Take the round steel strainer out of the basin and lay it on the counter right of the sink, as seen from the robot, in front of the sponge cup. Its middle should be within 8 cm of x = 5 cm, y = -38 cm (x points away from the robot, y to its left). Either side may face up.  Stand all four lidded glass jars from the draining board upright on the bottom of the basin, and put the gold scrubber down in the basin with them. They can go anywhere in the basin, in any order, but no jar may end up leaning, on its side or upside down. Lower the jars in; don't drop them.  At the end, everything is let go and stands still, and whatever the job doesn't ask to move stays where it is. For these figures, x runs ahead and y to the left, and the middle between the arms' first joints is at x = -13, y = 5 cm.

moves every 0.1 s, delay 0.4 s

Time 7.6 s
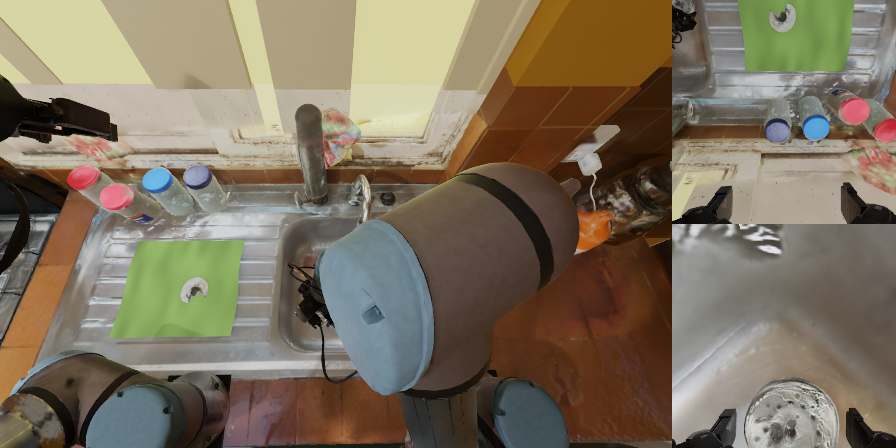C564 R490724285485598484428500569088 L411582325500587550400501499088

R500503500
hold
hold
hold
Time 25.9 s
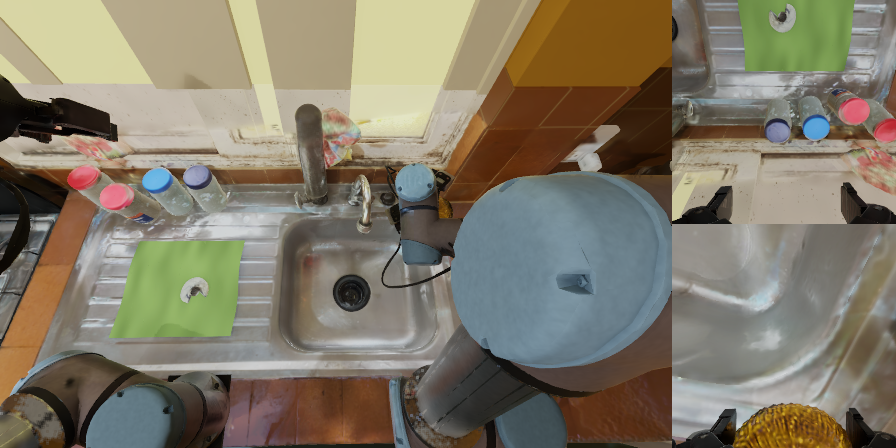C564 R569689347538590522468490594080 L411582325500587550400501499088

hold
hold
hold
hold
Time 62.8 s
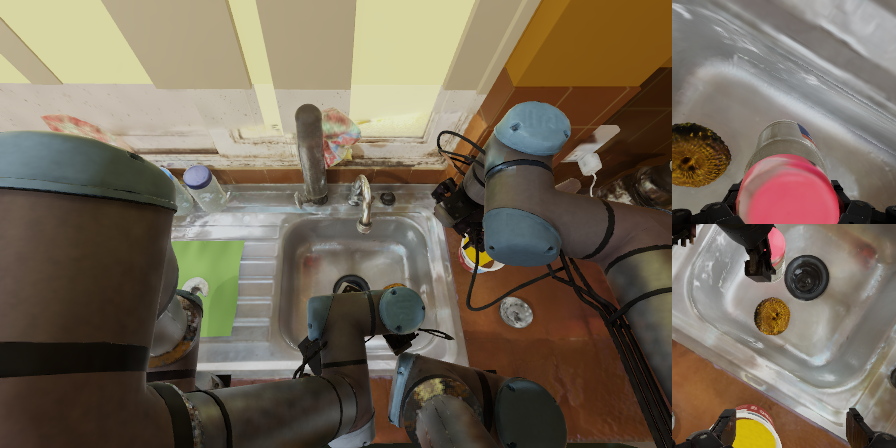C564 R566646317505600503449500586088 L522701282491599515414500449072

L499497500
L500496500
L501496500
L501498500500500500516
L501499500500500499516
L501500500500500499516
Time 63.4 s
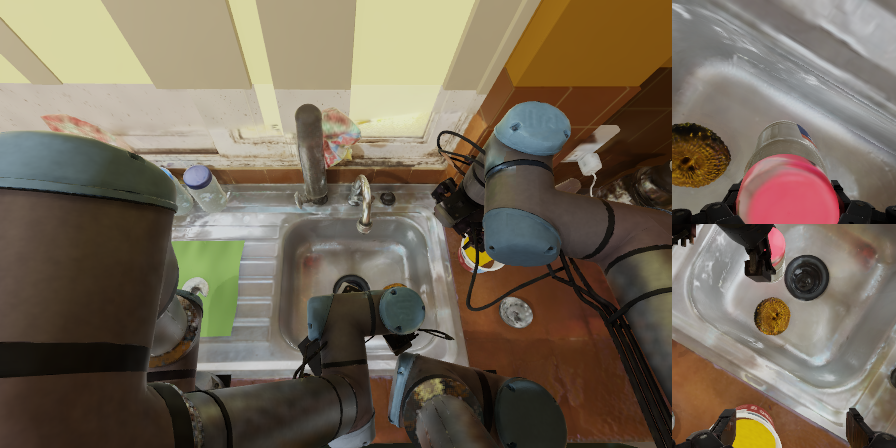C564 R566646317505600503449500586088 L522701282491598515414499449072

L501500500500500499516
L501500500500500500516
hold
hold
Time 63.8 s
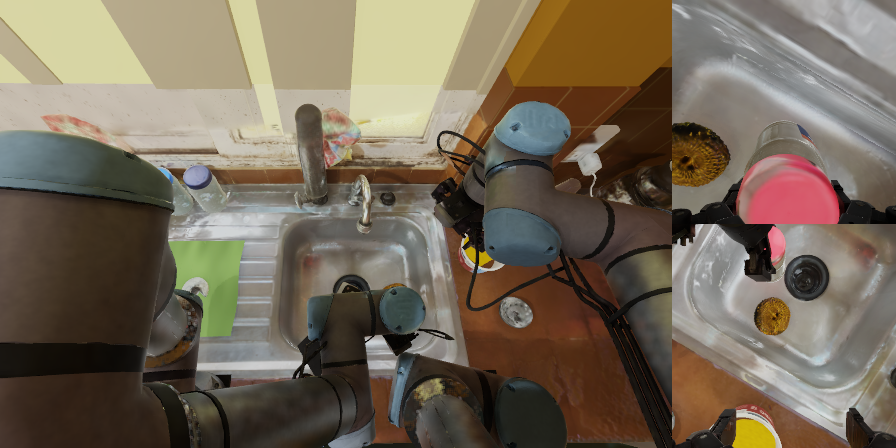C564 R566646317505600503449500586088 L522701282491598515414499449072

hold
hold
hold
hold
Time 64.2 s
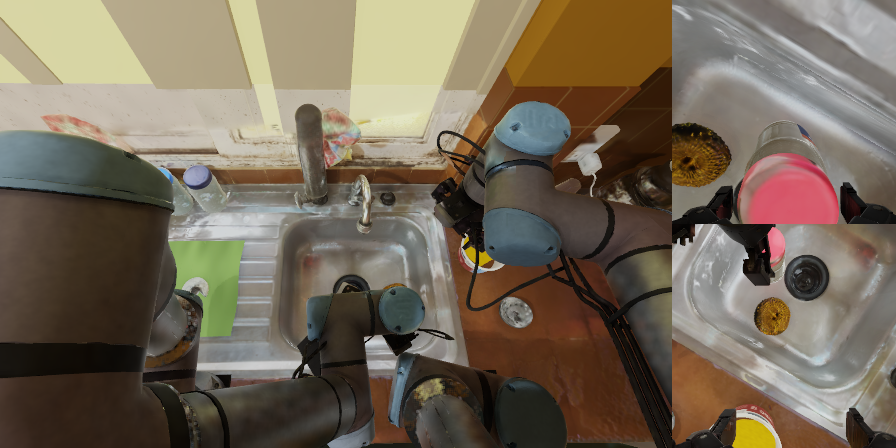C564 R566646317505600503449500586088 L522701282491599515414500449087

hold
hold
L500493500499500499500
L500486500
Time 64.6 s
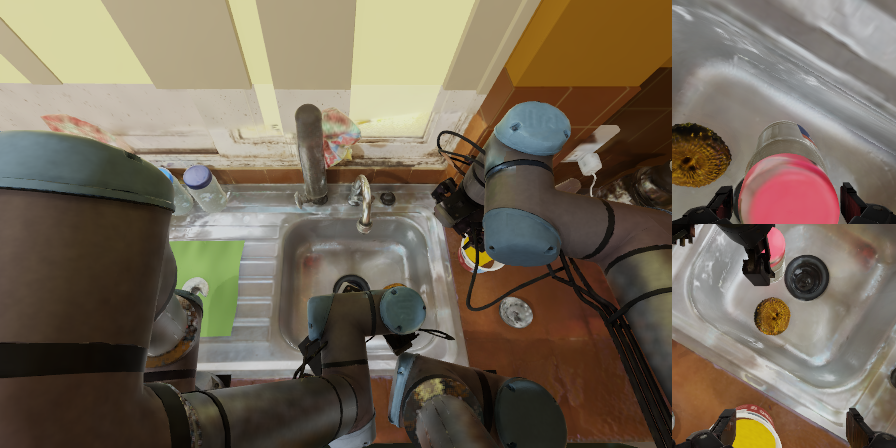C564 R566646317505600503449500586088 L522701282491598515414499449087

L500473500497500497500
L500462500495500497500
L495455503497502498500
L491450506499505499500
L478449515503512501500
L466449523506518502500
L457451530509522503500
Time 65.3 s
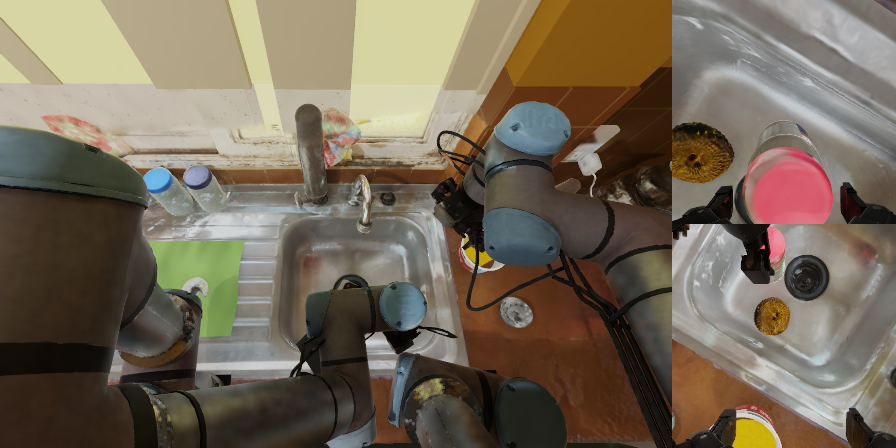C564 R566646317505600503449500586088 L522695282492599513414499449087

L450454534511525504500
L447455536512527504500
L445456537513528504500
L445456537513528503500
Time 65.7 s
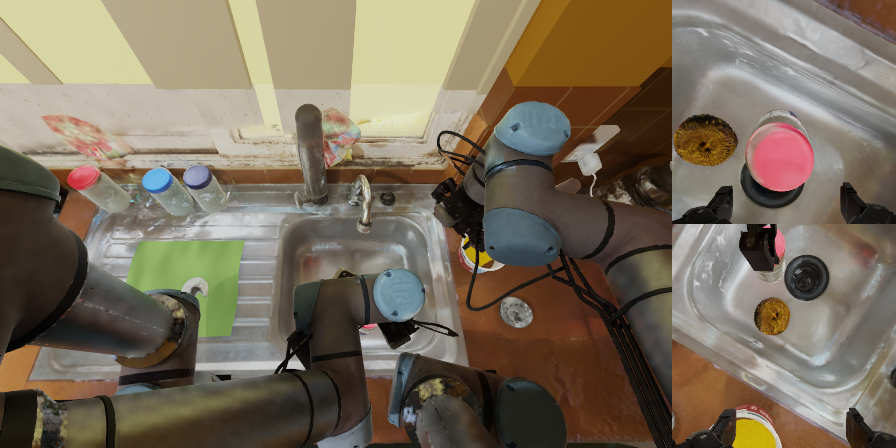C564 R566646317505600503449500586088 L518683285493599514410500456087

L444457538513528502500
L445457538513528501500
L445457537513529501500
L445457537514529500500
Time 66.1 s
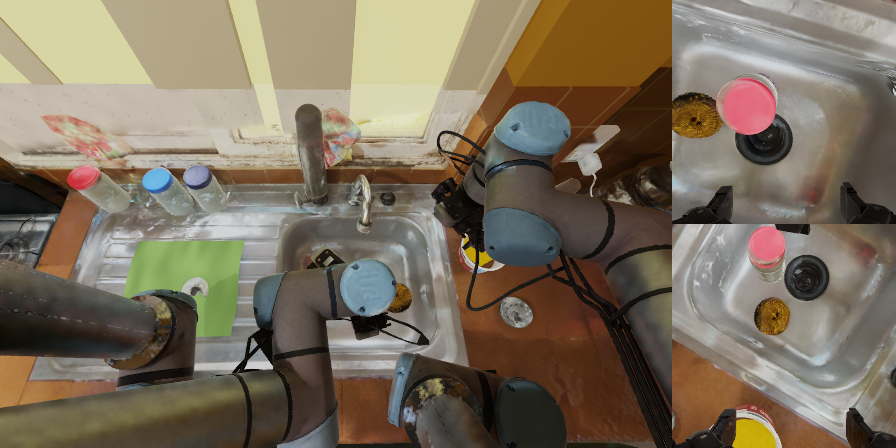C564 R566646317505600503449500586088 L506672293494597525403500477087

L445457537514529499500
L445457537514528498500
L445457537513528497500
L450461533512525497500
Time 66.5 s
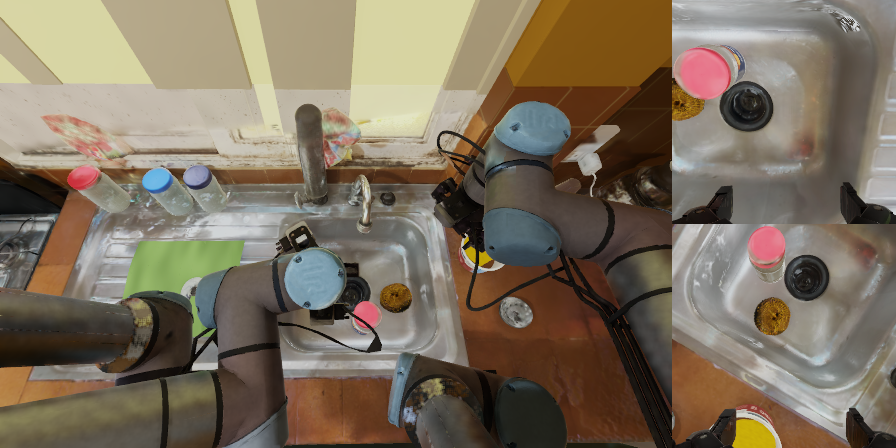C564 R566646317505600503449500586088 L495663301500594535400501498087

L456465529511523497500
L468475520508516498500
L479484513505511499500
L488491507503506499500
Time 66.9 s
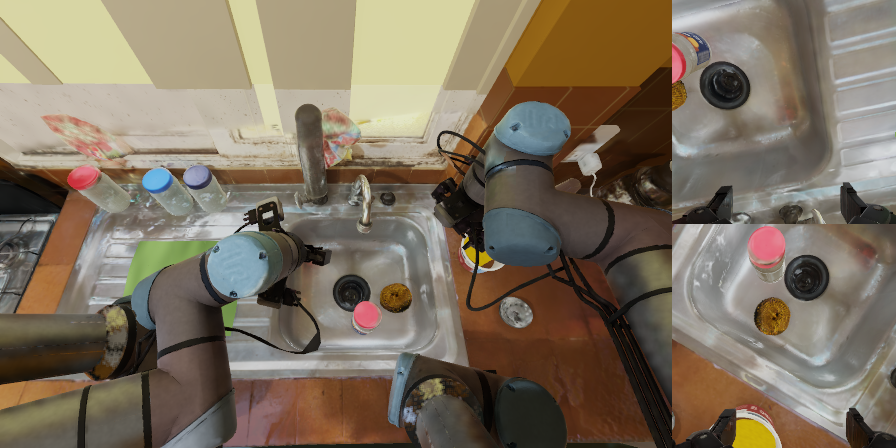C564 R566646317505600503449500586088 L482652310510589544402501522087

L494496504502503500500
L497499502
hold
hold
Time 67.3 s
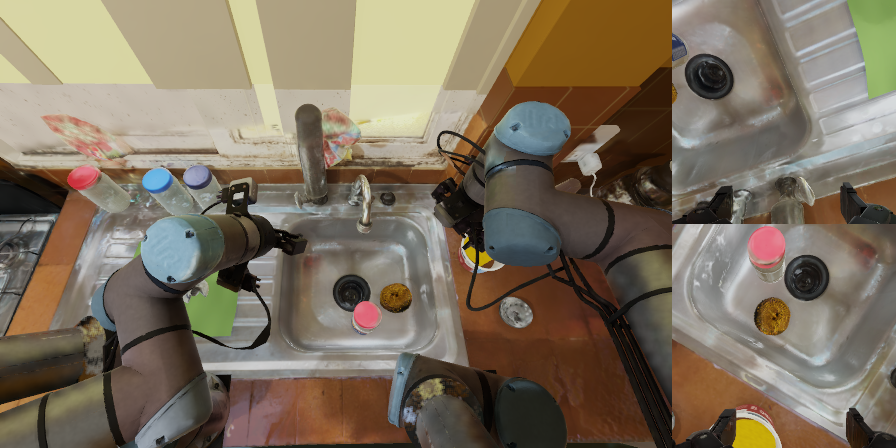C564 R566646317505600503449500586088 L472644317521585548408500539087

hold
L499500501
L495500505499500500500
L489499512498500501500
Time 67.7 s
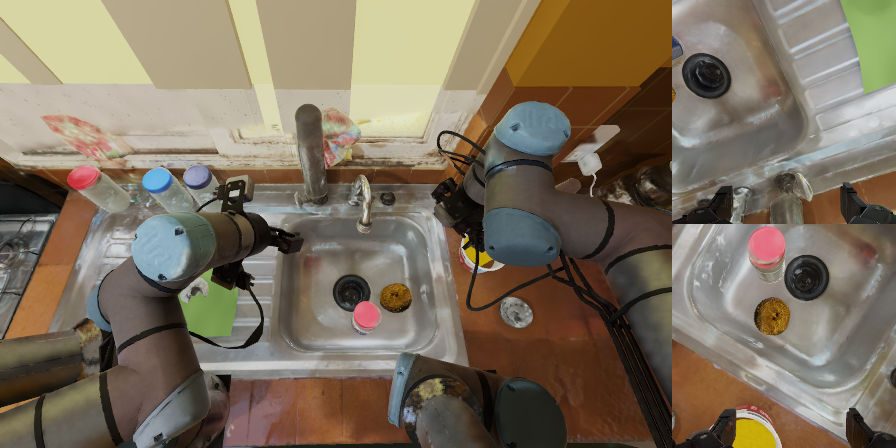C564 R566646317505600503449500586088 L471644317522585549409500541087

L481500520496500502500
L472498529495500503500
L462499538495500503500
L452500546495500503500
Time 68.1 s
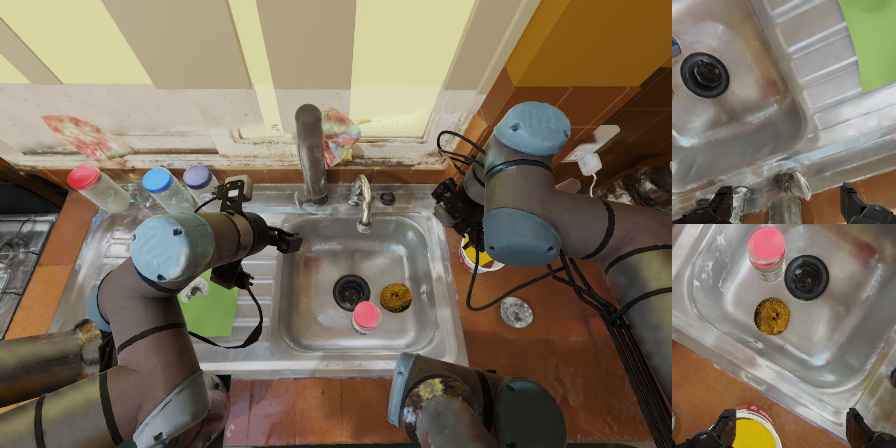C564 R566646317505600503449500586088 L471644318521585549409499541087

L441501553495500502500
L429502558495500501500
L418503561496500499500
L407504561
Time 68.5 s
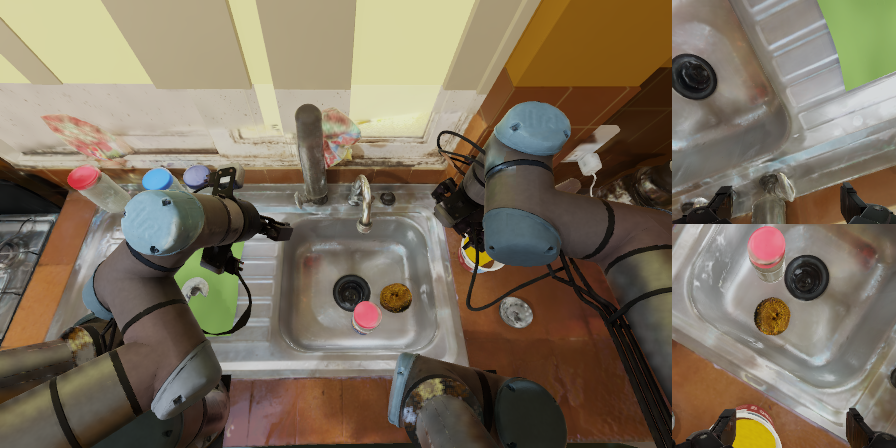C564 R566646317505600503449500586088 L464644324519587546409499541087

L397506559500500497500
L390507555502500497500
L385508548504500497500
L385509540505500497500
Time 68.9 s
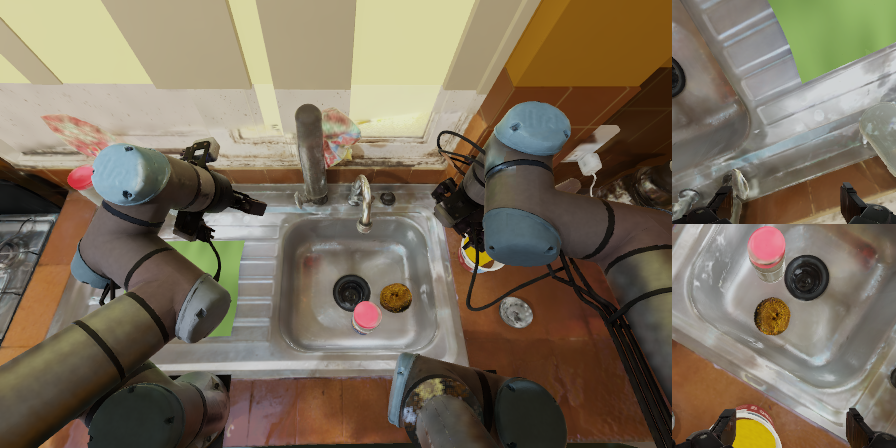C564 R566646317505600503449500586088 L451644336518589542409499541087

L390509531506500498500
L400509522506500498500
L416507515505500499500
L437505509504500499500
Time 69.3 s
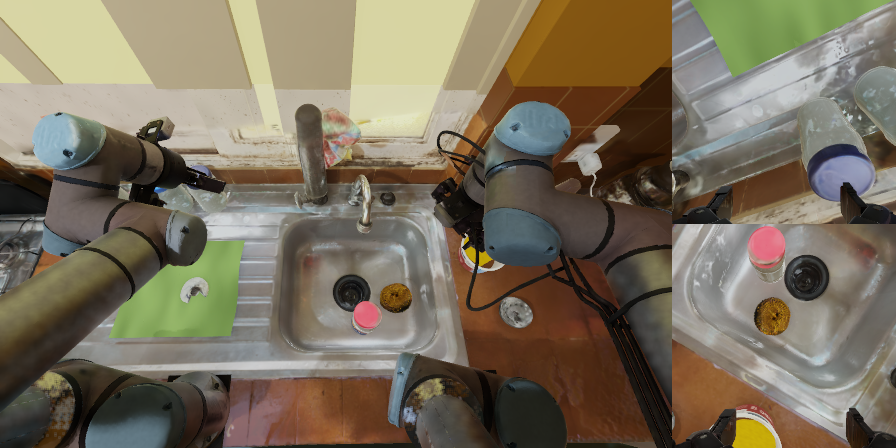C564 R566646317505600503449500586088 L423646351520588543409501541087

L459503506503500499500
L477502504
L489501502
L495500502
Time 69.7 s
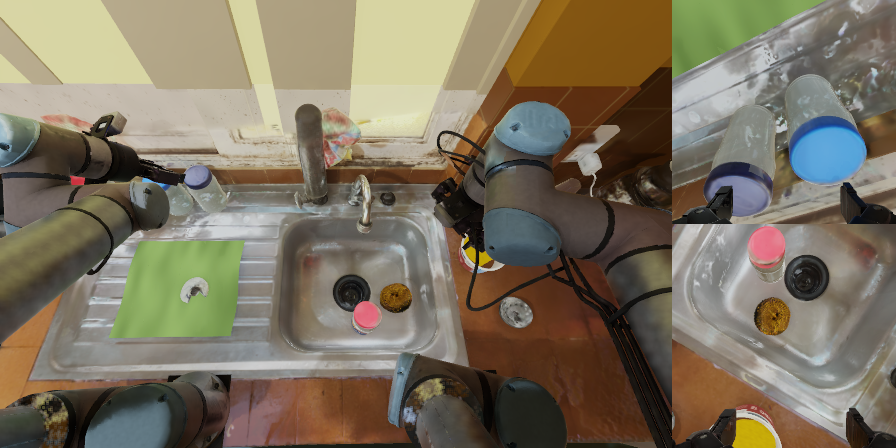C564 R566646317505600503449500586088 L399648357521586547409500541087

L498500501
hold
hold
hold
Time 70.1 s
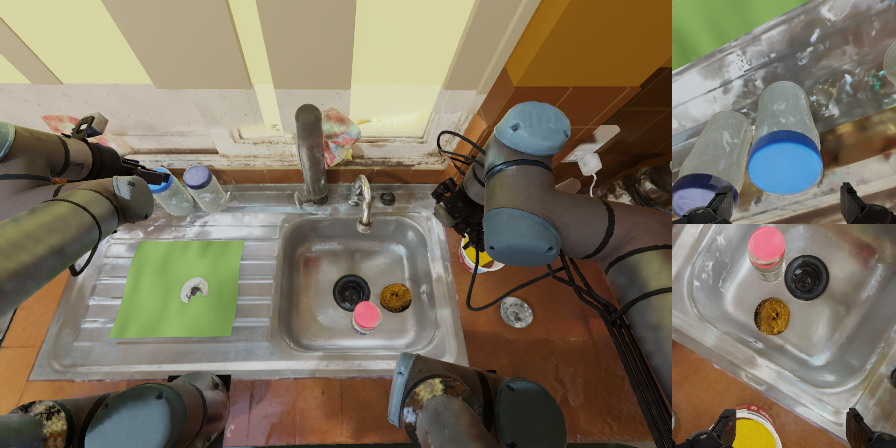C564 R566646317505600503449500586088 L391649358521585548409500541087

L501504501
L502509501
L502512502
L503515501
L503515500
L502515500
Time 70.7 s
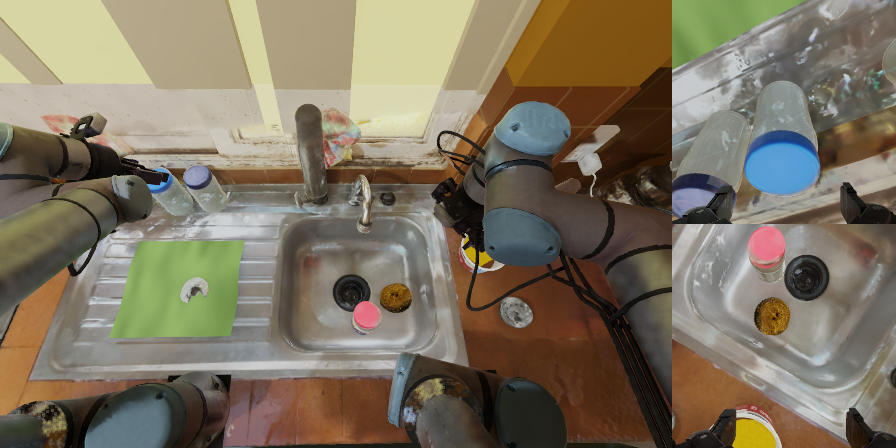C564 R566646317505600503449500586088 L391649358522585548409500541087

L502514500
L502513500
L502512500
L502511500
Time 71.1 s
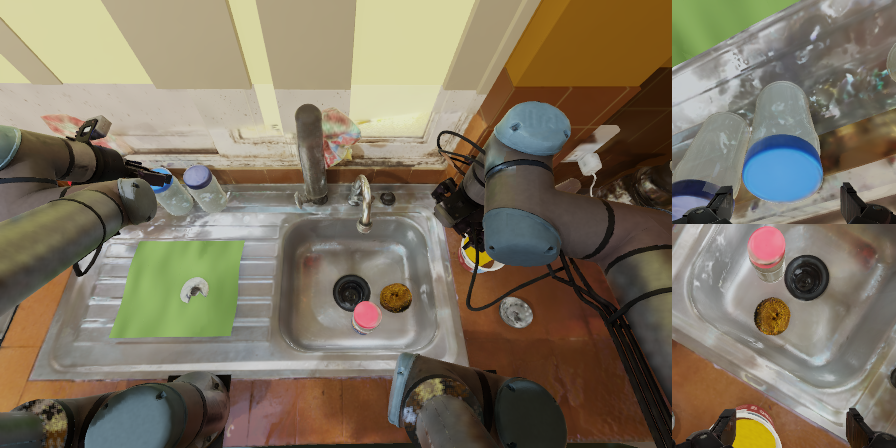C564 R566646317505600503449500586088 L391652359522585549409500541087

L501510499
L501509499
L501508499
L501507499
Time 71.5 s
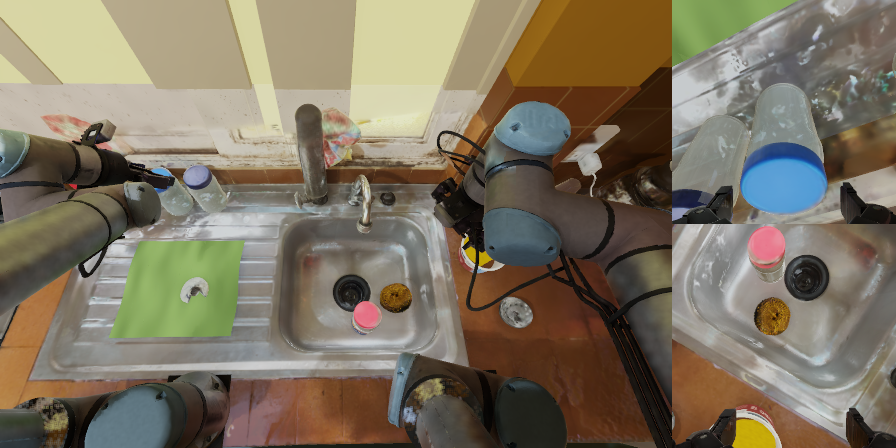C564 R566646317505600503449500586088 L391655359522585549409500541087

L501507499
L501506499
L501506499
L501506499
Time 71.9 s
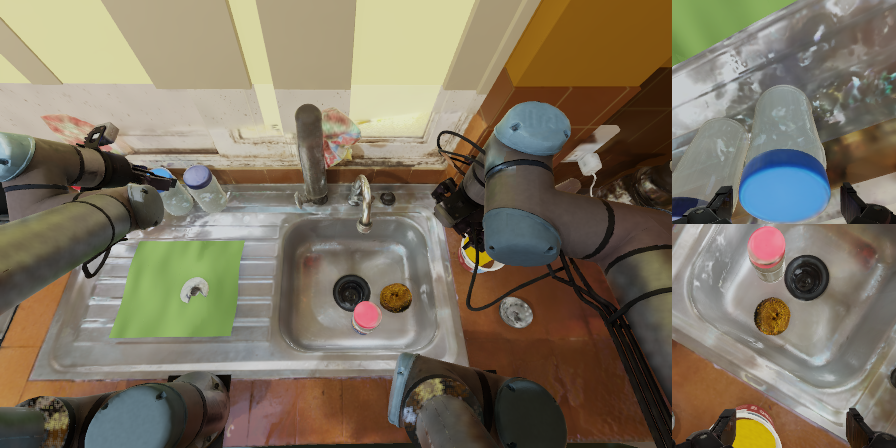C564 R566646317505600503449500586088 L392657359522585549409500541087

L501506499
L501505499
L501505499
L501505499
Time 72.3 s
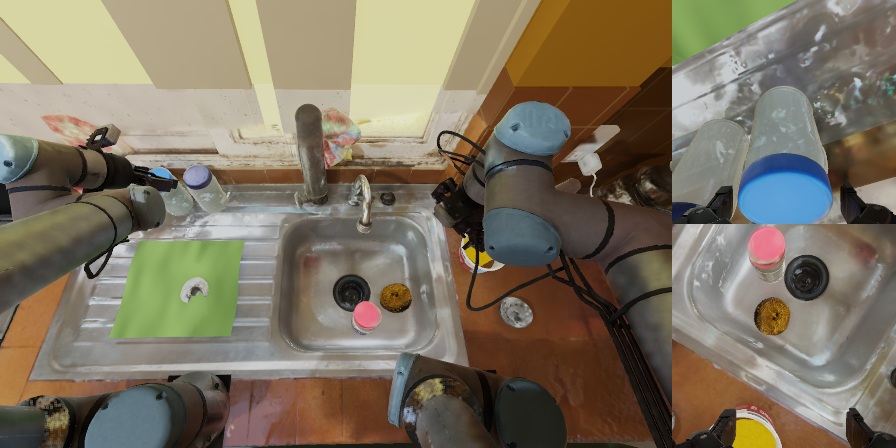C564 R566646317505600503449500586088 L392658359522585549409500541087

L501506499
L501506499
L501505499
L501504499
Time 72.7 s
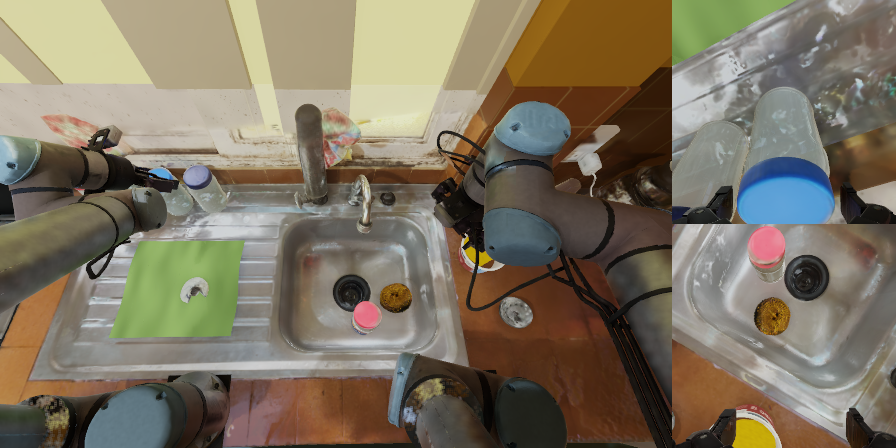C564 R566646317505600503449500586088 L392659359522585549409500541087

L501503499
L501502499
L501502499
hold
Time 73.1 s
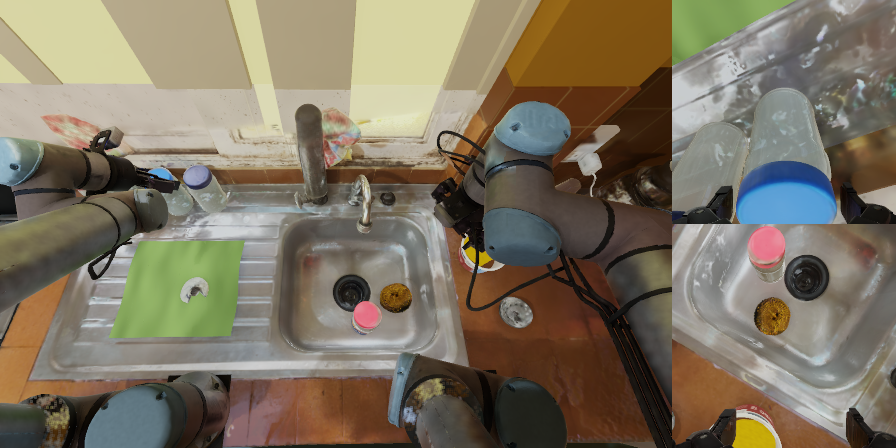C564 R566646317505600503449500586088 L392660359522585549409500541087

hold
L500500500500500500460
L500499500500500500460
L499499500500500500460
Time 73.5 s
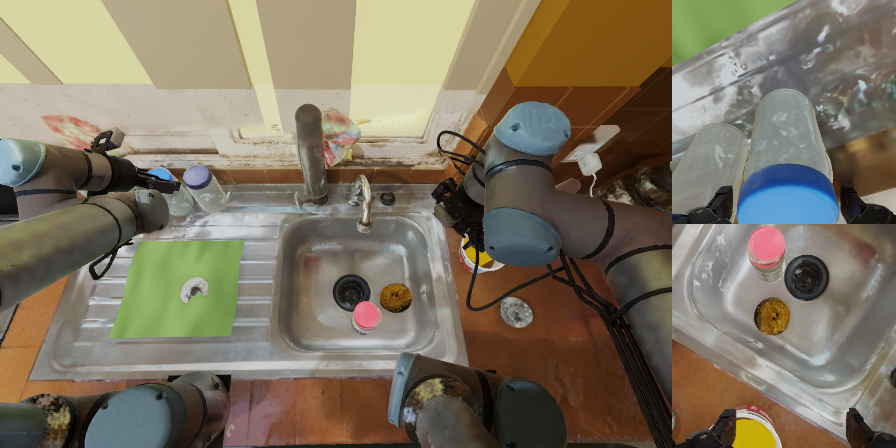C564 R566646317505600503449500586088 L392661359522585548409500541087

hold
L499499500500500500460
L500500500500500500460
L500500500500500500460
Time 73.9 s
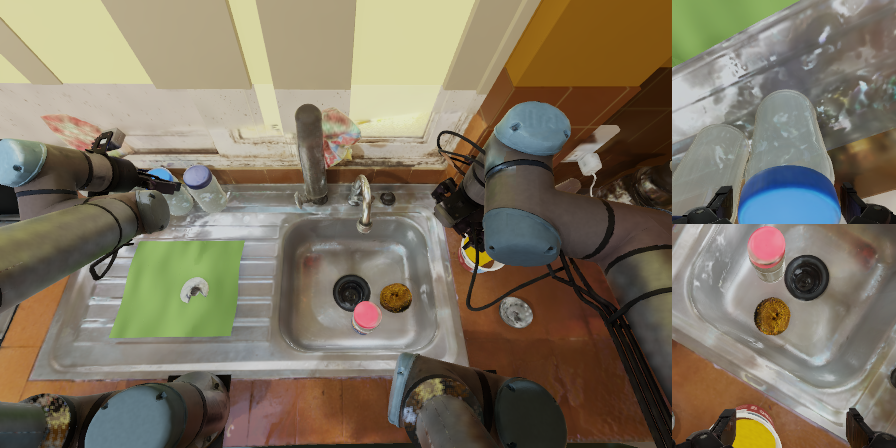C564 R566646317505600503449500586088 L392661359522585548409500541083

L500494500500500500460
L500489500
L502478495
L503467491
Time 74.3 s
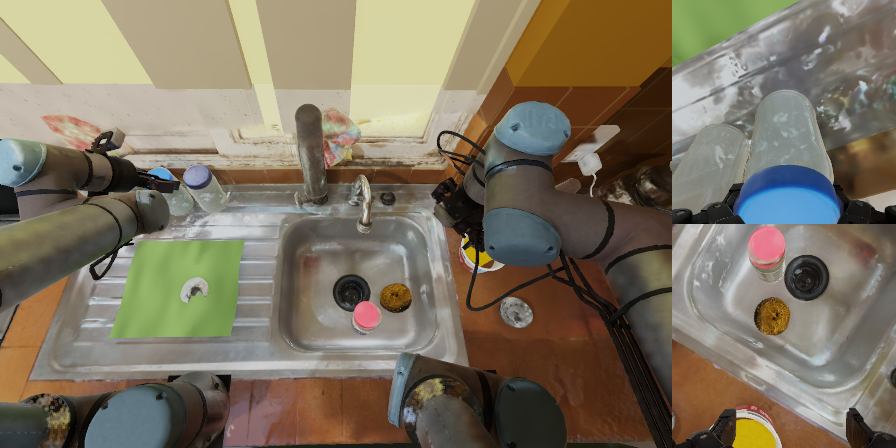C564 R566646317505600503449500586088 L392661359522585548409500541071

L506460477
L509455465
L512454454
L514456446
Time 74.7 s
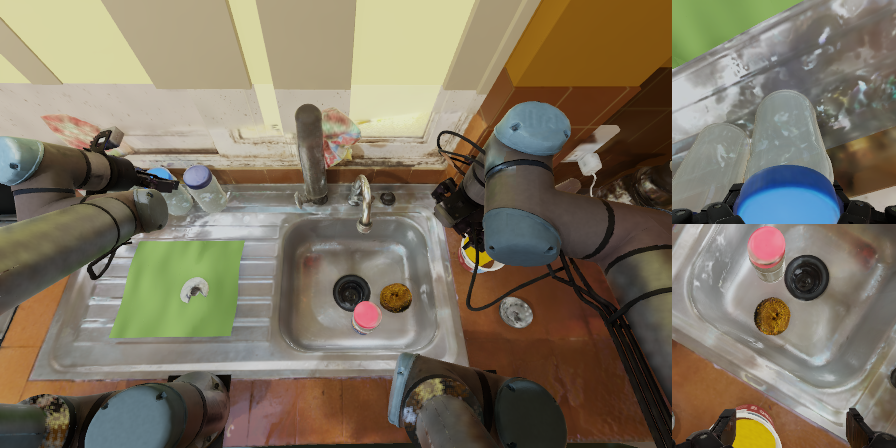C564 R566646317505600503449500586088 L392659359522585548409500541071

L513461448
L512466452
L509476465
L506485478
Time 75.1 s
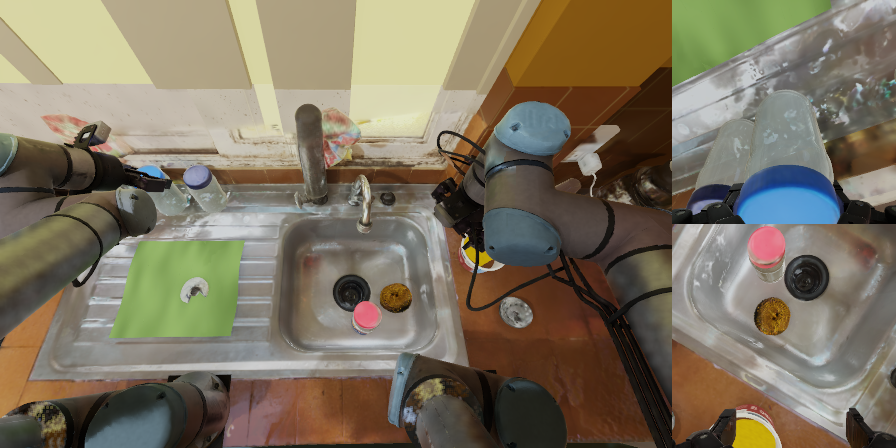C564 R566646317505600503449500586088 L394649352522585548409500541071

L504491488
L502496494
L501498497
hold
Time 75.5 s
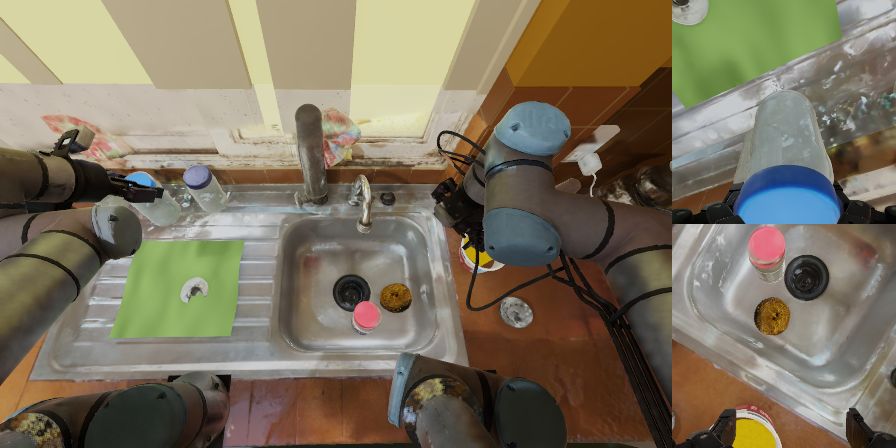C564 R566646317505600503449500586088 L397640340522585548409500541071

hold
hold
hold
hold
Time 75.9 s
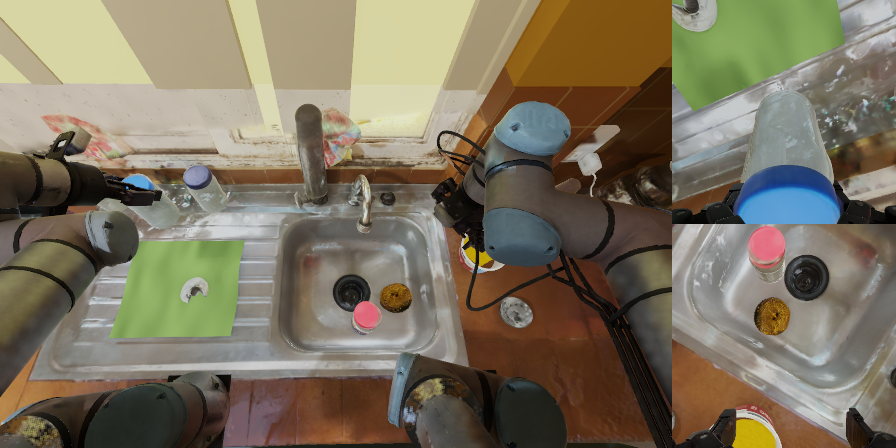C564 R566646317505600503449500586088 L398639338522585548409500541071

L506501500500502500490
L522504500500508501490
L547507498499517501490
L576512493499528501490
L604516484499539501490
L627521472499548501490
L603517474499540501490
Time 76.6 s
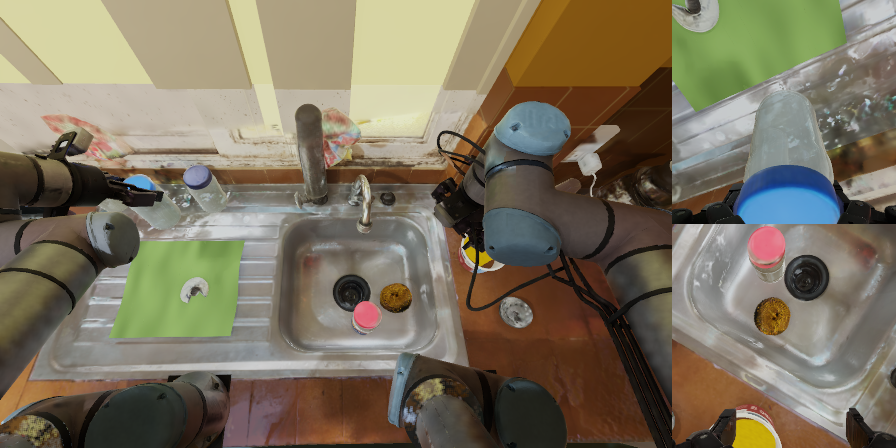C564 R566646317505600503449500586088 L399639338523585548410500543071

L612519461499545501490
L618521446499550501490
L594517453500541500490
L601519437500547500490
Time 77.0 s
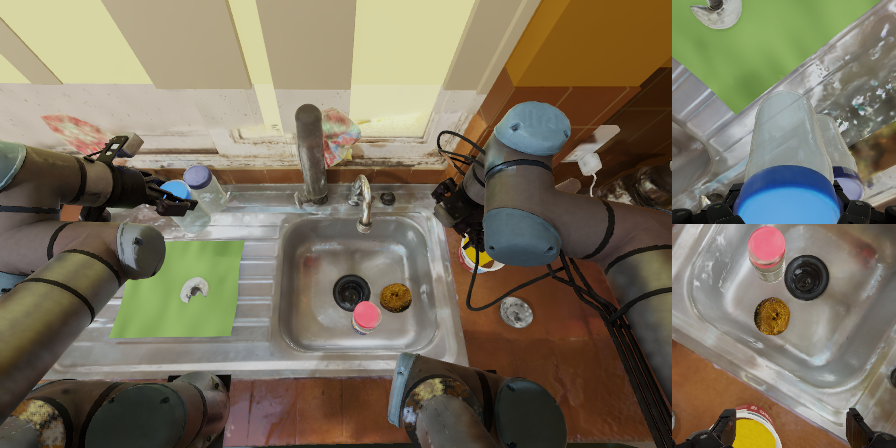C564 R566646317505600503449500586088 L418642336532585541422500562071

L600520423500551499490
L578516436500541499490
L578518424500545499490
L572518416500546499490
